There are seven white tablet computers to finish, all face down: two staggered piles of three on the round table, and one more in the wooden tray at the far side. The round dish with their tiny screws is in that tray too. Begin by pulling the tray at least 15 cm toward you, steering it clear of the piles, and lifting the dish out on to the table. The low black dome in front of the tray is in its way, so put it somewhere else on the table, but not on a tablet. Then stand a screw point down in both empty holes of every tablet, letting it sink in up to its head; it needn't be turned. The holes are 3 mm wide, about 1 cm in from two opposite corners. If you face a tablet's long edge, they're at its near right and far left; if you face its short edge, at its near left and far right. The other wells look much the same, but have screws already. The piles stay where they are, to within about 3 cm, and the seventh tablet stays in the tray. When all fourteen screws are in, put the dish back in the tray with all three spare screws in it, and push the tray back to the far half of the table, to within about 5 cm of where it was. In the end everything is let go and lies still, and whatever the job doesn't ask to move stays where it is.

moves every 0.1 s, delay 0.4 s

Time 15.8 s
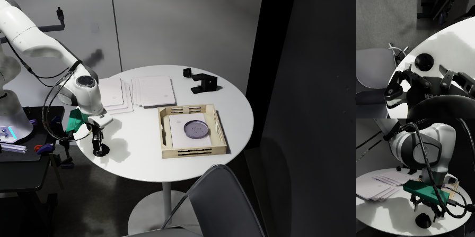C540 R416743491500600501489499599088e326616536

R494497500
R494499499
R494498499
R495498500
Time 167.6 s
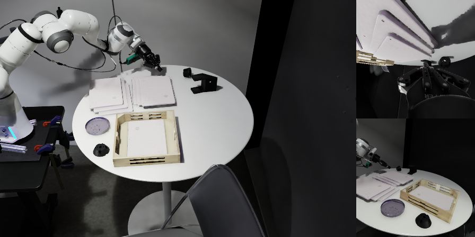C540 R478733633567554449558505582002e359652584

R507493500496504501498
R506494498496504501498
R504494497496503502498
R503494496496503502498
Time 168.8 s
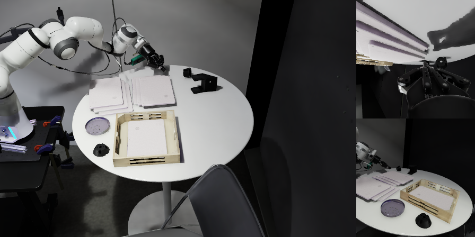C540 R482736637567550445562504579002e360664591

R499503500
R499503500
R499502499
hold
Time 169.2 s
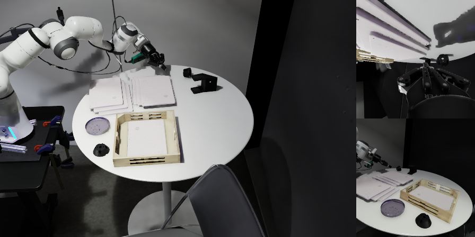C540 R483732636566549443563507578002e360664591

hold
hold
hold
hold
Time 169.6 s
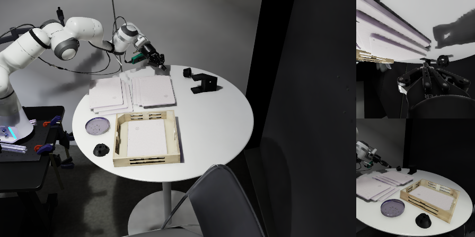C540 R483733636565549442563507577002e360665592

hold
hold
hold
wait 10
R499505500
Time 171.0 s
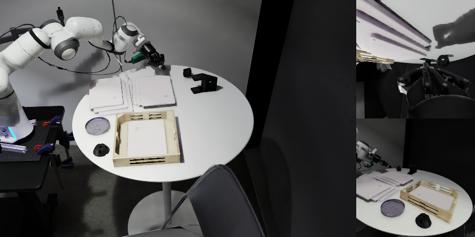C540 R483733636565549442563507577002e360665592

R499510500
R500514500
R500517500
R501515501
R502516502
R503516503503501499498
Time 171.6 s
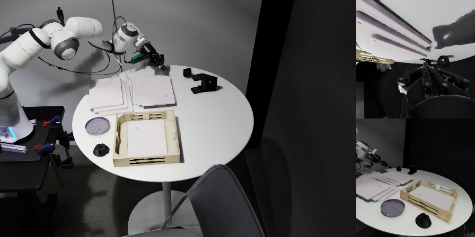C540 R482734636565549442563508577002e360665592

R503517504503501499498
R503515504503501499498
R504513505503501498498
R504510505503501498498
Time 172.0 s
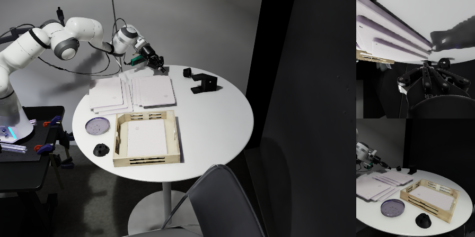C540 R482736635565549442562510577002e360665592

R505509505503501498498
R505508504503501498498
R505508504503501498498
R505507504503501498498
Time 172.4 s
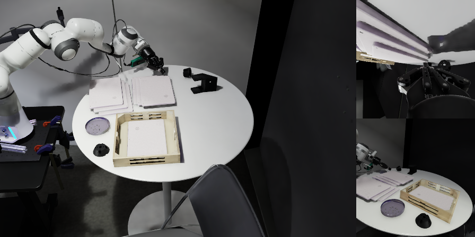C540 R481738635564549441562510577002e360666592

R505505503
R504503502
R503500502
R501499501
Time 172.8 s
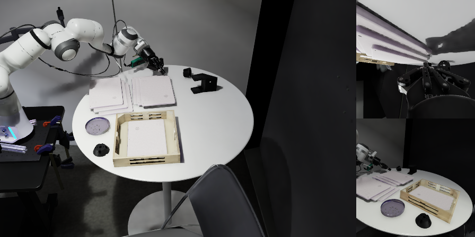C540 R481740635565550442563509577002e360667592

hold
R500499500
hold
hold
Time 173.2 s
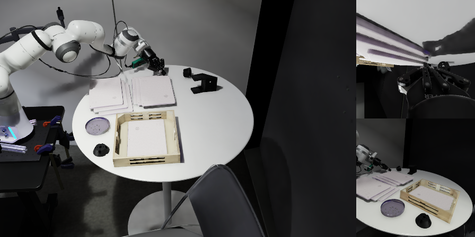C540 R482741636564550442564507577002e361669593

R499501499
hold
R499502499
R499502499
R499502499
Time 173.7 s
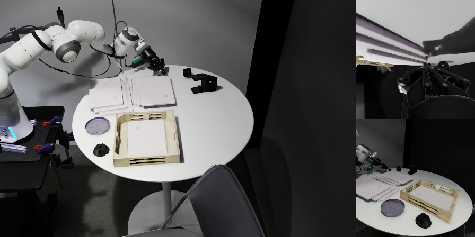C540 R483741636565550442564506577002e361669593

hold
R499501500
R499501500
R498501500
R498501500
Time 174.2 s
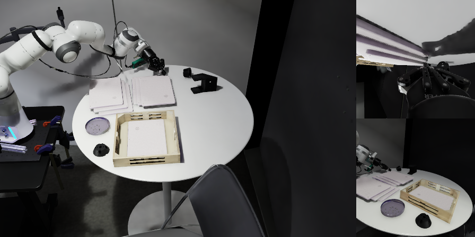C540 R483742636565550442563507577002e361669593

R498502500
hold
hold
hold
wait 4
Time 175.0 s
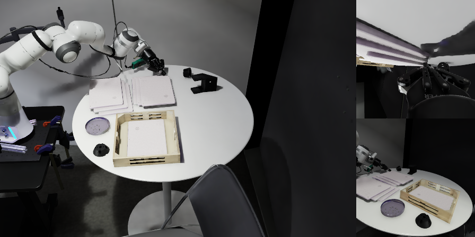C540 R482742636565550442563507577002e361669593

R500500500500500500514
R500500500500500500505
hold
R500500500500500500495
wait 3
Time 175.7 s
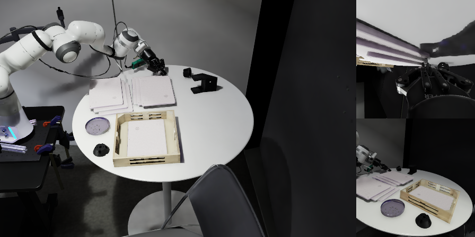C540 R482742636565550442563507577009e361669593

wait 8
R497490502e498493500
R492473507e494482500
R489464509e492476500
R489468507e492478500
R489479502
R490491498498501503500
R492498495498501503500
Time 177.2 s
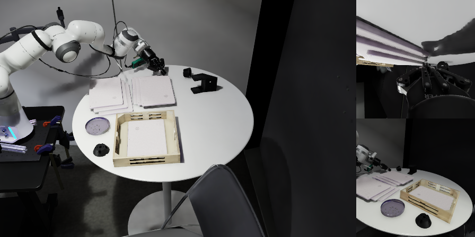C540 R482740637566549443563506577007e360669593

R493500494498501503500
R494498495498500503500
R497496497
R498496498
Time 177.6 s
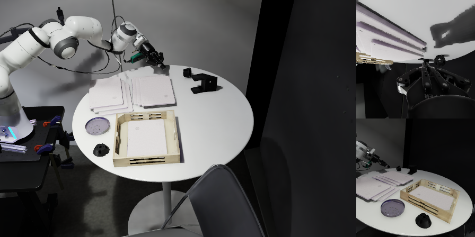C540 R481733640567549444563504578007e359665593

R500497499
hold
hold
R501502500
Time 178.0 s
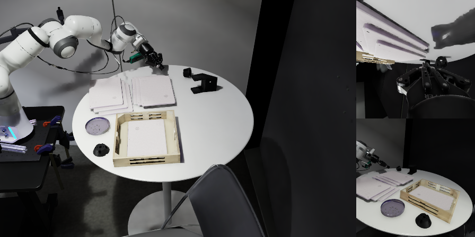C540 R479734639565549443563507577007e359664593

R501502500
R501502501
R501501501
R501501502
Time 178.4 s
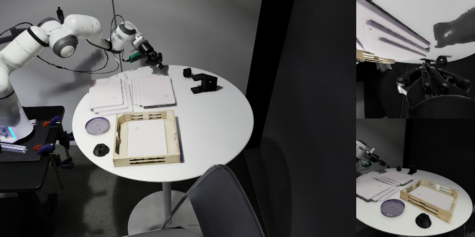C540 R479733638565549442563507577007e358663593

R501501502
R501501502
R501501502
R501501502
R501501502
R501501502
R501501502
R501501501
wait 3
R497501496501500501500
R493501490502499502500
R484501479505497504500
R475500467506496506500
R473496466506496506500
R467494460506496506500
R461494458506496507500
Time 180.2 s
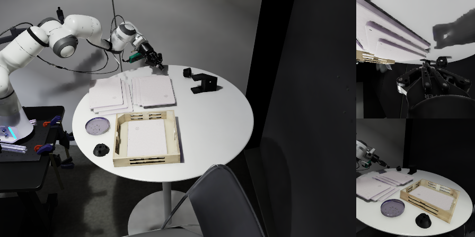C540 R479734638565551444562507578007e359661591

R459496459505496506500
R456497456505496507500
R455497454506496508500
R457497456505496507500
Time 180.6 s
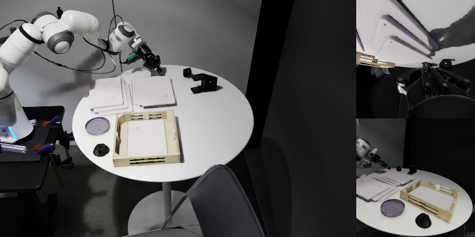C540 R476735631564559450558506582007e358651582

R457496454505496508500
R456497453504495508500
R459497457504495508500
R459496455503495509500
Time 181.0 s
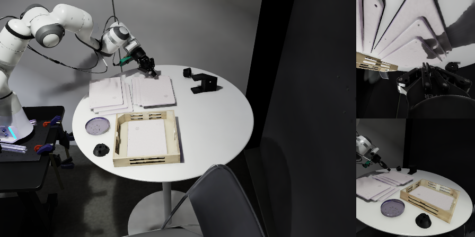C540 R468735621561567458553505585007e354638572

R458496454503495510500
R461496457503495509500
R460496456503495509500
R459497455503495509500
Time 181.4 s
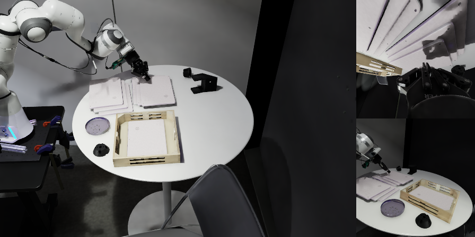C540 R460735611558574466548503588007e347628563

R461497458502495509500
R461497457502495509500
R460497456502494509500
R463497460502495508500
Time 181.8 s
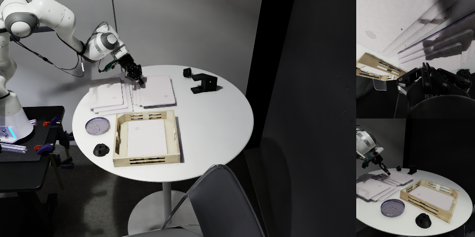C540 R451735600553580473543502590007e339621557

R462497457502495509500
R461497457502495509500
R463497460502495508500
R463497458501495508500
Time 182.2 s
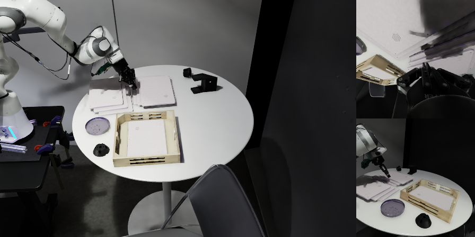C540 R443736590546586480537502593007e330616554

R461498457501494509500
R464498461501495508500
R463498460501494508500
R463498458501494509500
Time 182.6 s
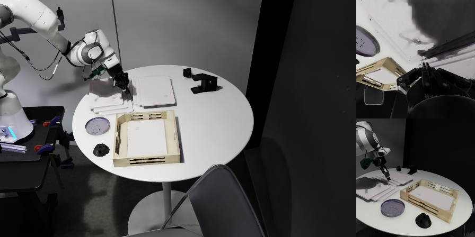C540 R435736580539591486532501595007e322612553

R465498460501495508500
R464498458501495509500
R461499459500494511500
R463499465500494511500
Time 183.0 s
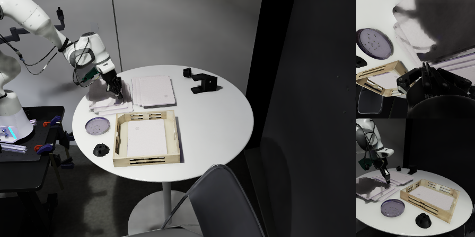C540 R427736570531595491526501597007e314610555

R462498466501494511500
R461499467502494512500
R463499470502495511500
R464499471502495511500
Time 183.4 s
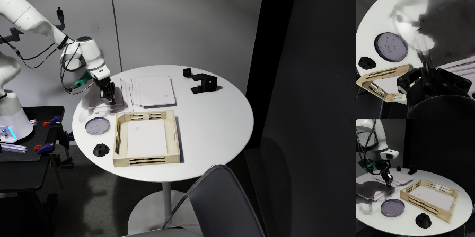C540 R419736558524597495520501598007e308609556

R466499475502495510500
R469499478502495509500
R472498482502496508500
R478498489502498506500
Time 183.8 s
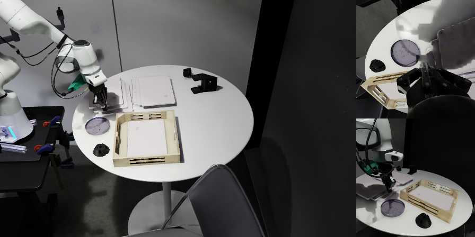C540 R412736547514599496514501599007e304608555

R480499491502498506500
R481499493502499505500
R482500492502499505500
R483500492502499505500
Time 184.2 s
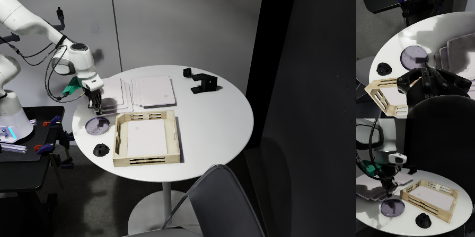C540 R406737540507600498509502600007e302608554

R483500492501499505500
R485501494501500504500
R487503495501500503500
R488504496501500503500
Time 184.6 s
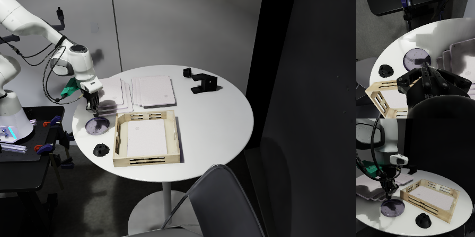C540 R403737537504600499507501600007e302608554

R489504497
R490503497
R492502497
R492502497
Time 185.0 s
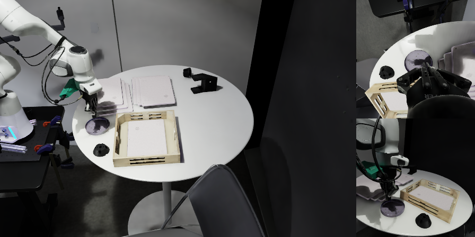C540 R401738536503600499506501600007e302608554

R492502497
R492502497
R493501498
R495500499
R497499501
R499499501
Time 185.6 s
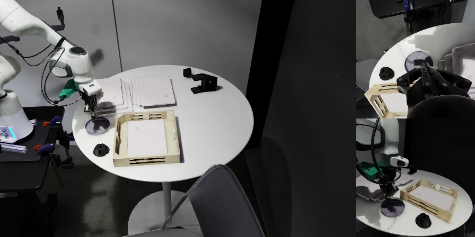C540 R400739535502600499506501600007e302608553

R500498502
R500498501
R501498501
R501498501
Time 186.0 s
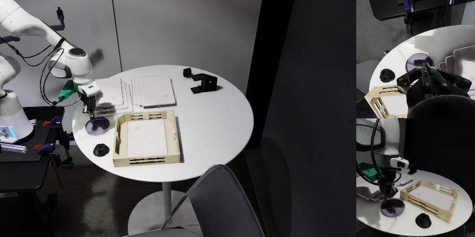C540 R399739535500600500506500600007e302608553

R501498501
R500499501
R500499501
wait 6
R500509500
R501515500
R501520500
R503522500500499500500
R504522499
R505520498
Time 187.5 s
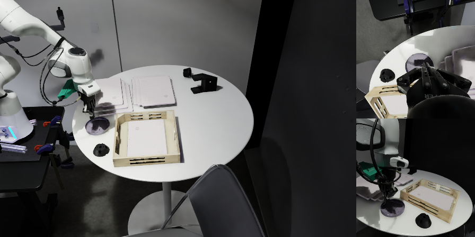C540 R399739535500600500506500600007e302608553

R505519498
R506516497
R505513497
R505510497
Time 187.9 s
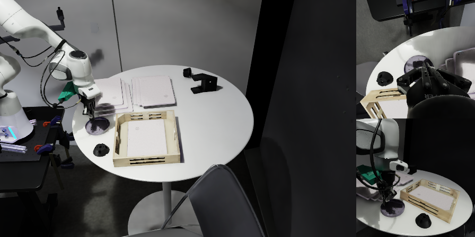C540 R398743536499600501506499600007e304608553

R505508497
R505507497498499498500
R505507497498499498500
R504507498
